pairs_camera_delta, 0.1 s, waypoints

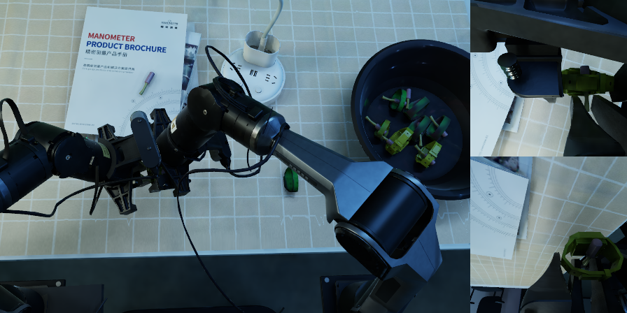R -140 21 757, -53 41 74, 31 91 -28, 61. L -160 31 755, 31 19 93, 32 90 -29, 18. Camera 851, 9 -31 -95

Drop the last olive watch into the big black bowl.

R: position x=+0 y=+0 z=+0 rotation rx=-0.3 ry=-0.2 rz=-0.2 grip=-10 | L: position x=-14 y=+0 z=-3 rotation rx=+0.7 ry=-0.3 rz=+0.8 grip=+1
